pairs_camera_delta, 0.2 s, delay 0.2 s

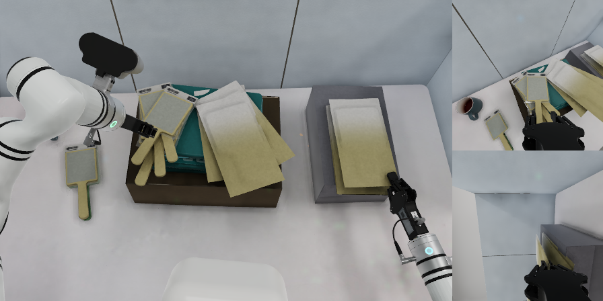R 348 57 961, -23 -84 49, 0 51 86, 6. L -163 -46 871, 18 9 98, 89 40 -20, 39. Camera 1030, 1 -47 -88

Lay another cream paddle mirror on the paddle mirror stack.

R: position x=+1 y=+6 z=+7 grip=-6 | L: position x=+3 y=+8 z=+28 grip=+1
